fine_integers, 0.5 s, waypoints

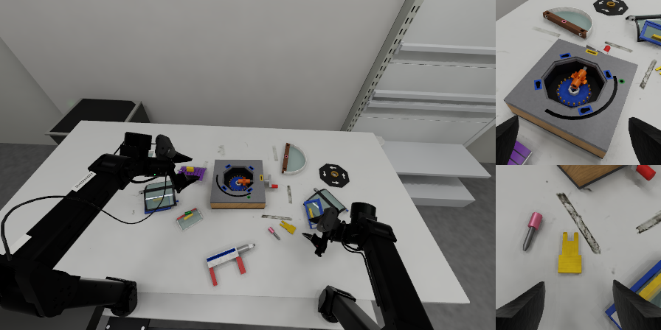R 228 -262 68, 42 56 -72, 84 -55 6, 56. L 354 144 215, 43 -73 -54, -86 -51 0, 87. Camera -59 -33 739, 64 -1 -77, 2 -100 3
22821,-26155,6754,-23177,-12885,-9839,5647,35365,14366,21487,20843,-11844,11430,8697

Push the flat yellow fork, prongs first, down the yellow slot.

22382,-25117,4896,-23036,-12877,-9901,5626,35353,14357,21458,20850,-11844,11414,8753
